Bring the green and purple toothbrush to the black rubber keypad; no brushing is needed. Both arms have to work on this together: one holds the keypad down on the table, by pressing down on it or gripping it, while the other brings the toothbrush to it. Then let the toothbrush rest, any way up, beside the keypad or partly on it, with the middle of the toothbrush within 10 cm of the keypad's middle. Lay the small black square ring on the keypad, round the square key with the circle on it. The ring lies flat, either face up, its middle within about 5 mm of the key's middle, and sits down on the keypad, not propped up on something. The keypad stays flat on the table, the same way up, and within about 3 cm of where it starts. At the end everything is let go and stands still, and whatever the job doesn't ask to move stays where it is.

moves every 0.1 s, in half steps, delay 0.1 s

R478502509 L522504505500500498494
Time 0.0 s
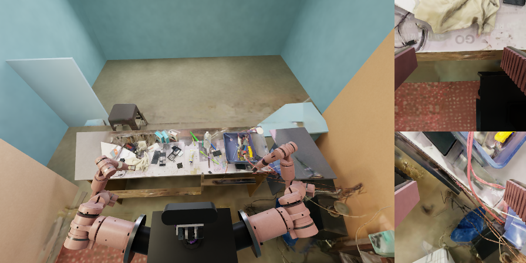C552 R603763382498596529572481566081e634734336 L383762373501595530600498502081e362736325

R451506518 L541506514500498494494
R419506528498496502489 L569508523498498490486
R394506537498494504489e446478544 L589510530497498488489e521488527
R388504539496492504485e442474543 L597508531497496486485e521486527
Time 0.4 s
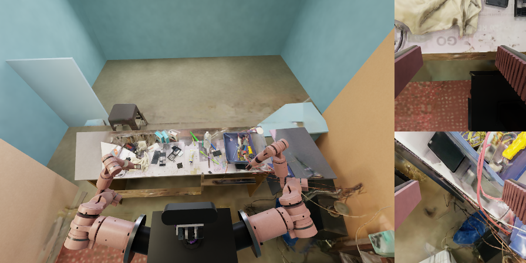C552 R591765387498596527573483567075e627733341 L396764376506596528600492504070e367737328

R394500541496492504492 L593506530497496486491
R388496543496492506488 L595506532497498484487
R388498539496490506492 L594508534497496482492
R388500539494490508485 L596508535495496480487
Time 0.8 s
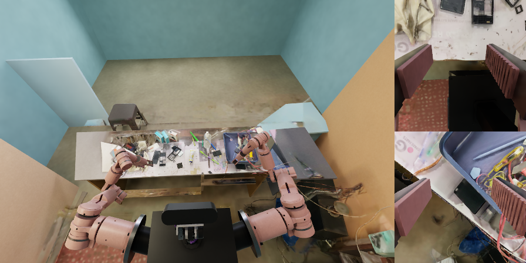C552 R568765396493597524570488570059e612728349 L417766383517595525598481507053e375735333

R390506537492488510489 L594508534495496482491
R396526533492488510487 L592514536497494482486
R401546529492490508493 L592520534495496480491
R419558522494492506500 L591528532495496480491
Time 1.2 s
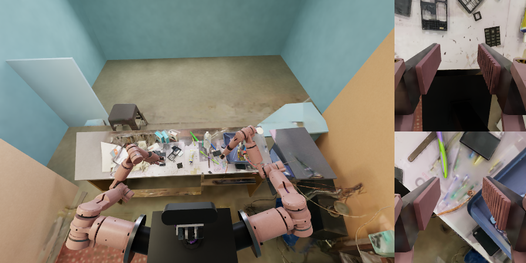C552 R545769405485597518566497575043e596724353 L439768390530593522594467511037e386735335

R435564513496494504500 L587536532497494482500
R454548508 L571546523497496486500
R470532501 L555550517496498490500
R484514499 L533544512498498494500
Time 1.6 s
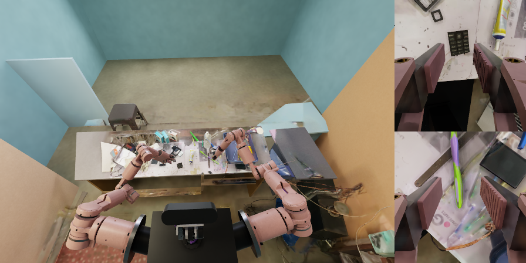C552 R534781408482597514563500577041e588724351 L457776396542589520588455515031e393737334

R492502498 L518532507
R496500500 L506516504
L498504502
R496498498 L496500504
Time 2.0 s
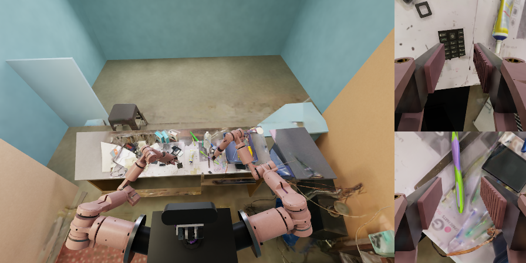C552 R533782409482597514563500577041e587724351 L461782397543588520587454516031e395738332

R496498498 L496500504
L498500504
L498500504
L496500502
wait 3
R498510502500498500500 L502508506500500498492
R496518502 L502516510500500500492
R494530502500496500493 L499526514498500500481
R492540502500494500493 L501534520500500500486
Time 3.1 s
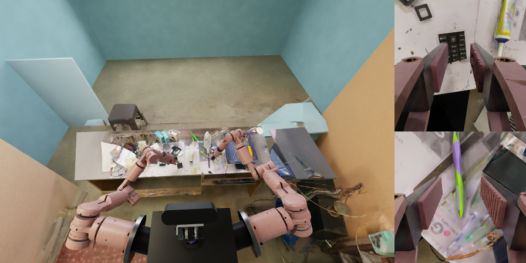C552 R532784409481597515562500579040e586724351 L462785398544588520587453515021e395738332

R494538502498498500494 L499534516500500500483
R494532504 L502530510500500500491
R494524502 L500522506
R496516500 L498516502
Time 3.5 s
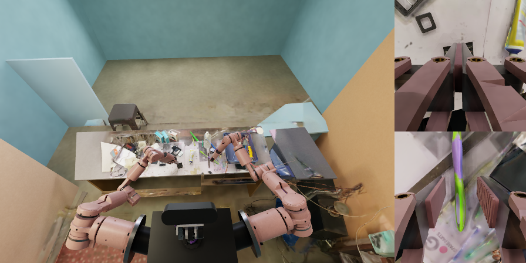C552 R530792410481597514560500580033e585725349 L462791402544588520587453516000e395738332

R500508500 L500508500
hold
hold
hold
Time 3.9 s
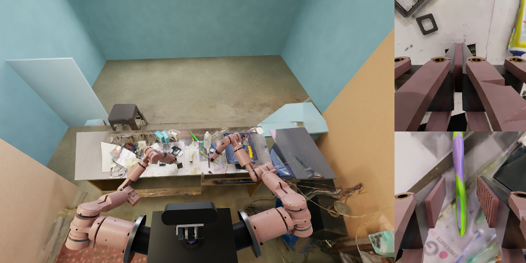C552 R530793410481597514560500580033e585726349 L462792402544588520587453516000e395739332

hold
R500500500500498500493
R500500500500498500493
R500502500 L500502500
L500504500
hold
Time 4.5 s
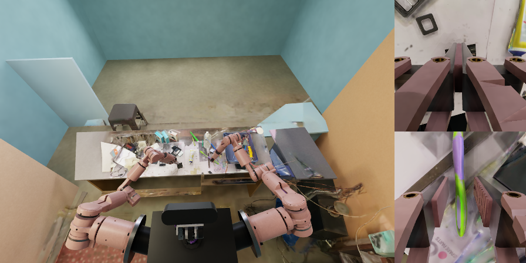C552 R530794410481597514560500580027e585726349 L462792402544588520587453516000e395739332

R500502500 L500504500
R500504500 L500504500
R500504500 L500504500
R500502500500500500492
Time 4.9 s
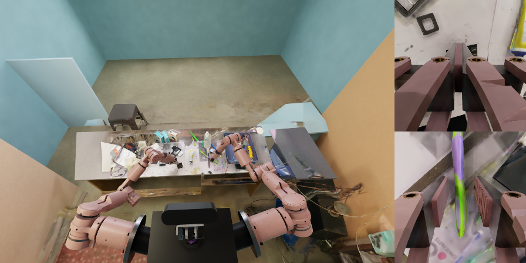C552 R530794410481597514560500580027e585726349 L462793402544588520587453516000e395739331

R500502500500500500492 L500504500
R500504500500500500476
R500502500500500500481
R500502500500500500492
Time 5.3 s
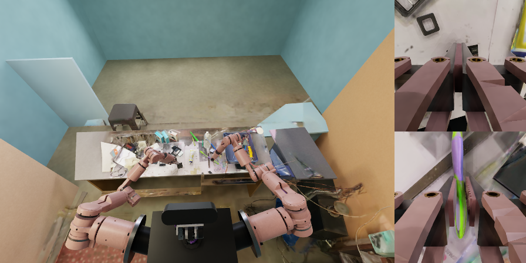C552 R530794410481597514560500580008e585726349 L462794402544588520587453516000e395739331

R500502500500500500495
R500500500500500500495
R500500500500500500495
hold
hold
hold
L500502500
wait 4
R491482488500502500495
R483464473498506500495
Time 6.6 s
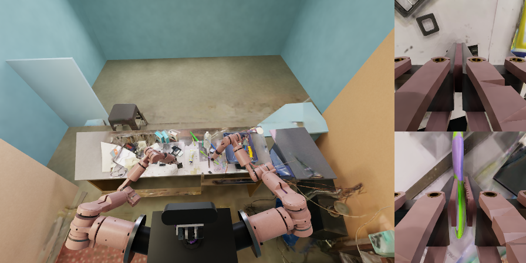C552 R530794410481597514560500580007e584726349 L462794402544588520587453516000e395739331

R460450454496510500495
R441440439496514500495
R427450433496516500495
R419462430494518500495
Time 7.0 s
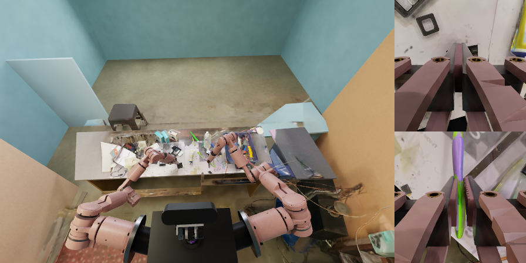C552 R520783398483598512568503573007e578725347 L462794402544588520587453516000e395739331

R411478430492520500495
R405490429492520500495
R407506434494518500495
R407522436494516500495
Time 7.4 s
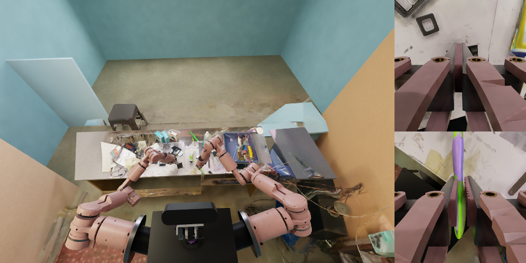C552 R501779384486599509579506561007e563721341 L462794402544588520587453516000e395739331

R419536442494512500495
R430544451496508500495
R453538468496506500495
R471528481
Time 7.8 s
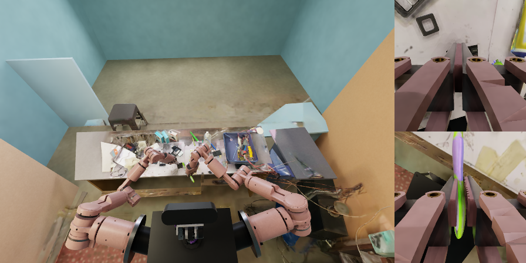C552 R485787373487599507584507553007e551717334 L462794402544588520587453516000e395739331

R486518493
R498512496
R500508500
R500506500
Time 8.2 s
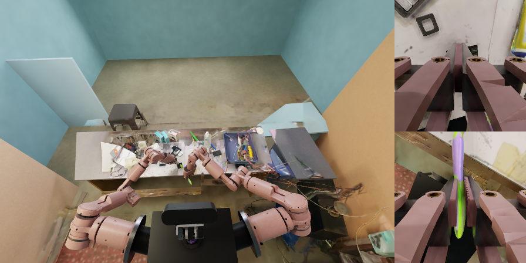C552 R482790371487599507585508553007e548715333 L462794402544588520587453516000e395739331

R500504500
hold
hold
hold
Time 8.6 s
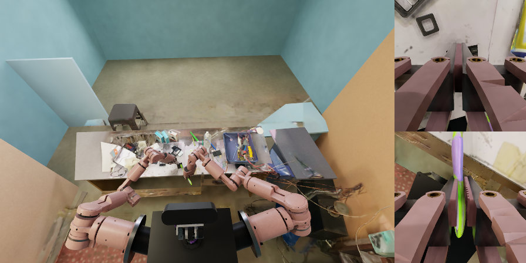C552 R482791372487599507585508553006e549715333 L462794402544588520587453516000e395739331

hold
R500490506502510504495
R499482512506520506495
R494488536508528510495
R487496555507534512495
R491510554506526508495
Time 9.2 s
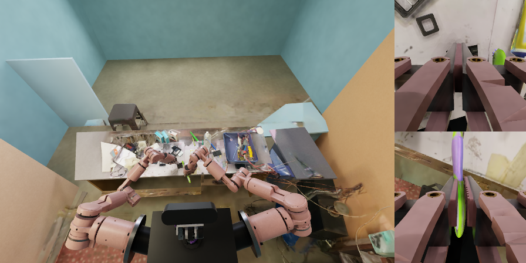C552 R482789375483598512591510541006e550718332 L462794402544588520587453516000e395739331

R492520546504516506495
R495518532502510504495
R495516518
R500512506
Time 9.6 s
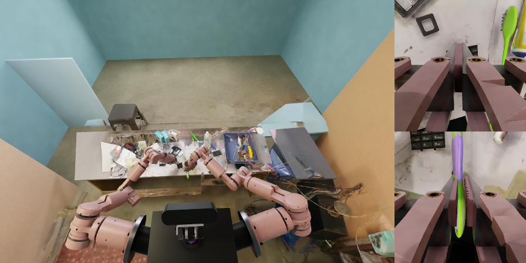C552 R480792386480596519595514527006e549716333 L462794402544588520587453516000e395739331

R500506500
R500504500500500500521e508496508
R500500502500500500521e508496508
R502500504502500500516
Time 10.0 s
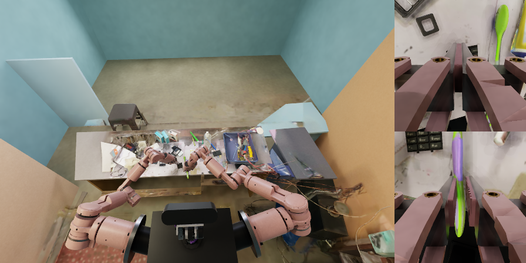C552 R480794387480596519595514526016e550715334 L462794402544588520587453516000e395739331

hold
hold
hold
hold
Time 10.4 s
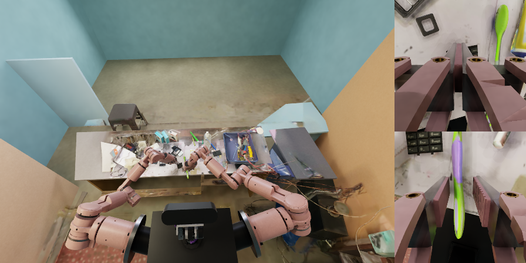C552 R480794387480596519595514527025e550716335 L462794402544588520587453516000e395738332

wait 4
R510486490 L490486506496496506514
R521470481 L481470511494492510510
R533452472 L481474515491484520518
R542436464 L481484515487476527510
R542438468500500500505 L487494511487476529515
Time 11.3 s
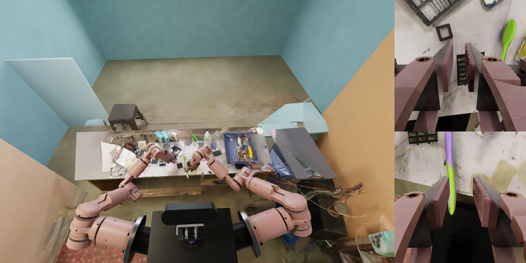C552 R486785382481596519595514526025e555722334 L457791404531594517590465528015e400732337

R535444472502500500505 L492504510487476529510
R527464477 L492512508487480527508
R519478485 L490514508489482526500
R508488494 L492508508493486518500
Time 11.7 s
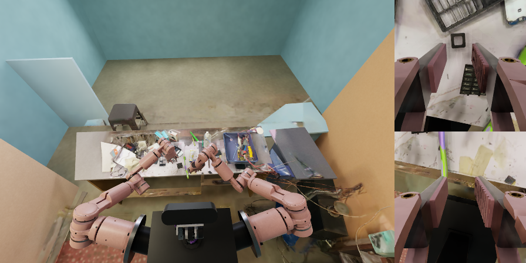C552 R493775376481596520596514526029e559726334 L454793405507599510588489546028e412719344

L494504506495492512500
L494504502498496506500
hold
hold
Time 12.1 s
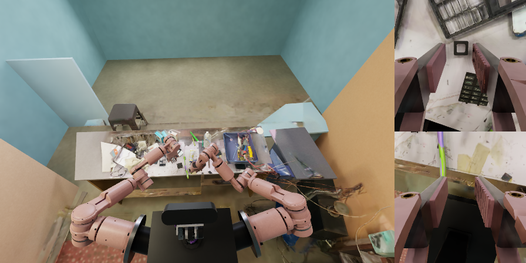C552 R493774376481596520596514526029e559726334 L453794407499600508586497551029e419709346

hold
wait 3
L500502502500500500494
L500502504500500500494
L502502502
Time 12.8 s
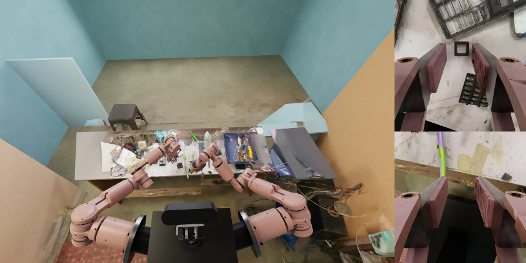C552 R493774376481596520596514526029e559726334 L453794407499600508586497551026e419709346

L502504502
L500504500
L500504500
hold
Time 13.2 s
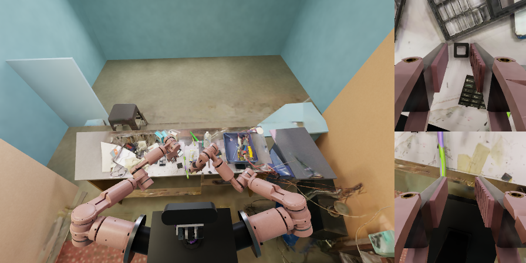C552 R493774376481596520596514526029e559726334 L453795407499600508586497551024e419708346

L500502500
L500500500
hold
hold
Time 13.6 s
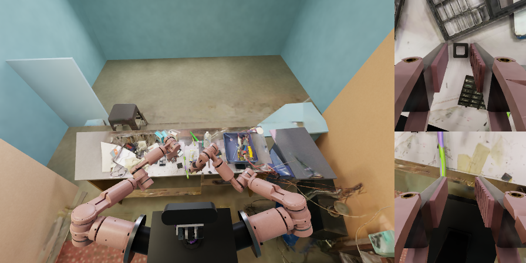C552 R493774376481596520596514526029e559726334 L453795407499600508586497551024e420708346

hold
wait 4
L500500500500500500477
L500500500500500500477
L500500500500500500487
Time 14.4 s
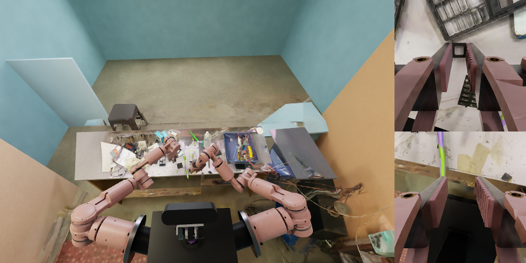C552 R493774376481596520596514526029e559726334 L453795407499600508586497551015e420708346

L500500500500500500487
L500500500500500500487
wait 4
L512484493500506500490
L523468485500514500490
L537474478500528500490
L547484472500538500490
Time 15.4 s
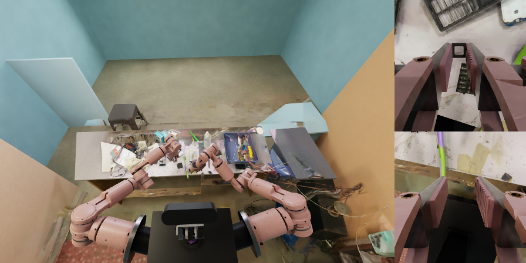C552 R493774376481596520596514526029e559726334 L456791406499600508588497547015e420709346

L537502480500522500490
L525520489500508500490
L510518494
L502510498
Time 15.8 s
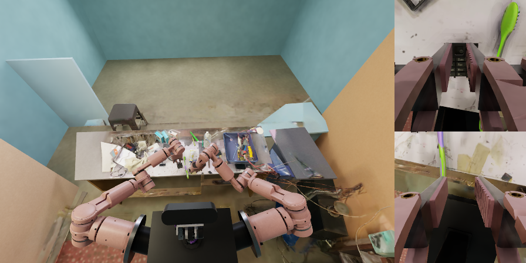C552 R493774376481596520596514526029e559726334 L464791402501600508595497530015e423709344

L500506500
hold
hold
hold
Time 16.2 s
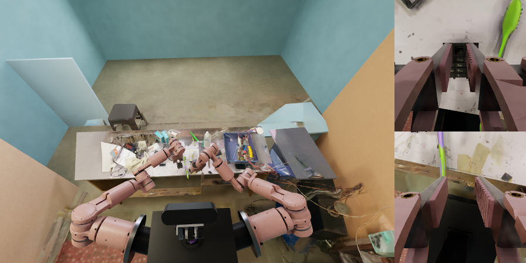C552 R493774376481596520596514526029e559726334 L464792401501600508596497529015e423709344

L500500498
L502502498
L502504498
L500504498
L500504498
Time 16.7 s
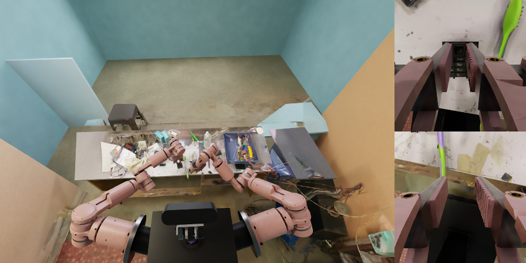C552 R493774376481596520596514526029e559726334 L464793401501600508596497529015e423710344

L500504498
L500504500
L500504500
hold
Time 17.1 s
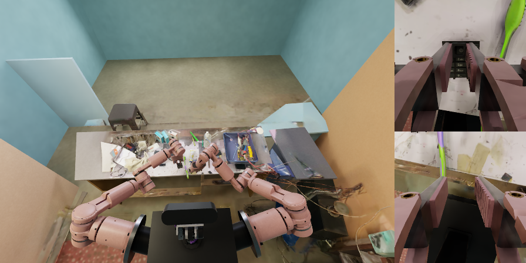C552 R493774376481596520596514526029e559726334 L464794401501600508596497529015e423710344

L500504500
L502504500
L500500500
hold
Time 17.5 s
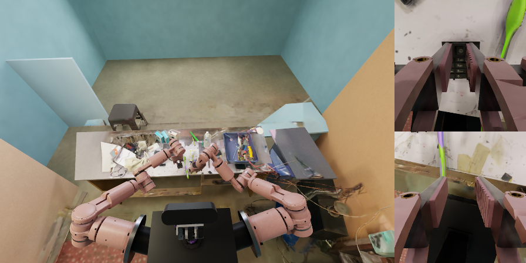C552 R493774376481596520596514526029e559726334 L464794401501600508596497529015e423710344

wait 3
L500500500500500500514
L500502500500500500511
L500500500500500500508
hold
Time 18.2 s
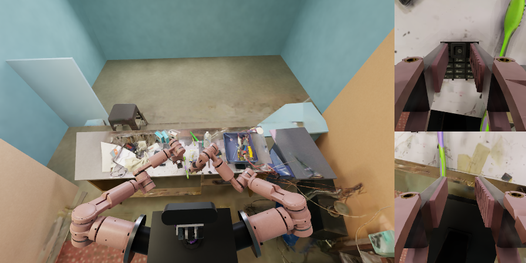C552 R493774376481596520596514526029e559726334 L464794401501600508596497529024e423710344

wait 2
L500482500
L500462500
L482448491500500500508
L465442480500500500508
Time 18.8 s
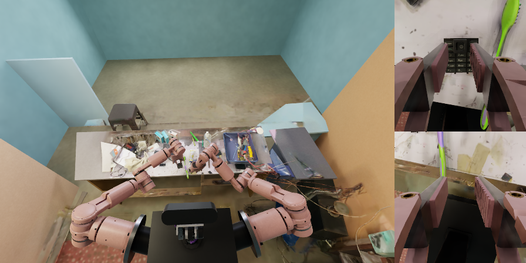C552 R493774376481596520596514526029e559726334 L464789400500600508596497528025e422711344

L457454476502500498511
L447468470500500500508
L461478476500500500508
L473488487
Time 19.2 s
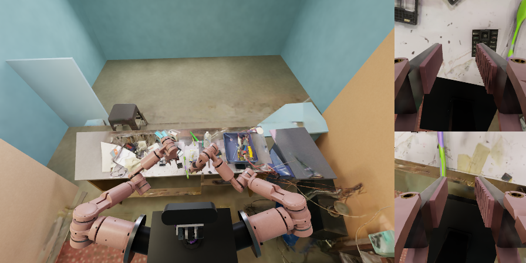C552 R493774376481596520596514526029e559726334 L454779395500600508596497528037e414718343

L486496493
hold
hold
hold
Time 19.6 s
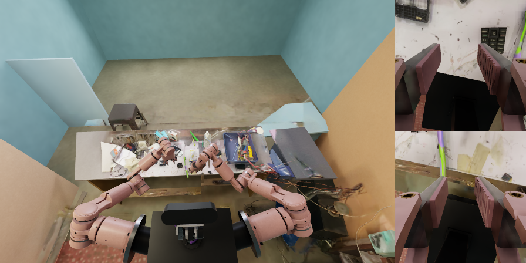C552 R493774376481596520596514526029e559726334 L451778393500600508596498528039e412721343

hold
hold
hold
hold
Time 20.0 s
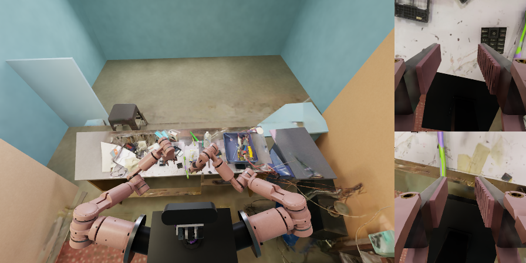C552 R493774376481596520596514526029e559726334 L451778393500600508596498528039e412721343

hold
hold
hold
hold
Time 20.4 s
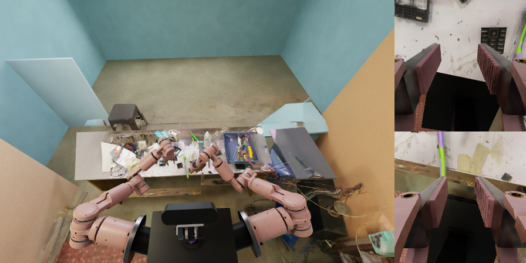C552 R493774376481596520596514526029e559726334 L451778393500600508596498528039e412721343

hold
hold
hold
hold
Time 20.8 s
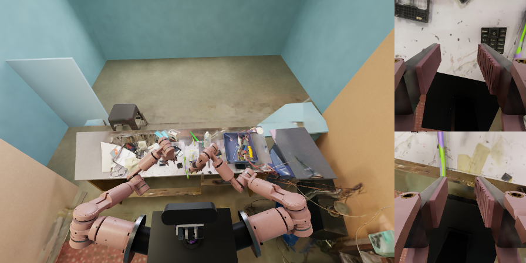C552 R493774376481596520596514526029e559726334 L451778393500600508596498528039e412721343

done
